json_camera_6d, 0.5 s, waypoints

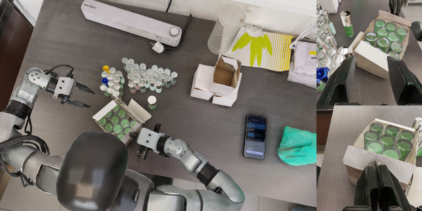R -84 98 865, -86 -20 47, 33 -92 22, 0. L -222 -19 844, 84 36 40, -29 93 -22, 38. Camera 975, 0 -23 -97
{"right": {"position": [-0.084, 0.098, 0.865], "rotation": [-0.385, -0.339, -0.859, 0.329, -0.919, 0.216], "gripper": 0.000}, "left": {"position": [-0.222, -0.019, 0.844], "rotation": [0.452, -0.070, -0.889, -0.294, 0.929, -0.223], "gripper": 0.038}}

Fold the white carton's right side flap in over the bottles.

{"right": {"position": [-0.097, 0.091, 0.880], "rotation": [-0.376, -0.345, -0.860, 0.338, -0.915, 0.219], "gripper": 0.000}, "left": {"position": [-0.221, -0.018, 0.844], "rotation": [0.458, -0.070, -0.886, -0.288, 0.932, -0.222], "gripper": 0.040}}
